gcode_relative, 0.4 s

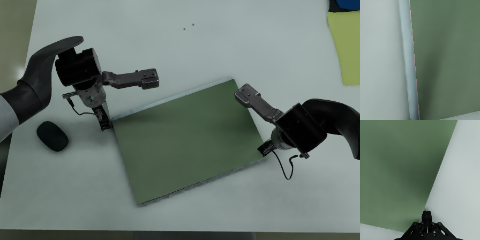R 375 -190 18, 16 2 -99, 64 -77 9, 0. L 421 235 19, -16 -5 -99, -93 -31 17, 0. Camera 138 4 864, 33 4 -94, 3 -100 -4

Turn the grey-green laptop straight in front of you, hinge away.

T1 G91 G1 X-13.2 Y3.4 Z0.4 A-0.4 B-0.4 C0.7 S0.0
T2 G91 G1 X5.0 Y0.7 Z0.7 A0.7 B0.1 C0.8 S0.0
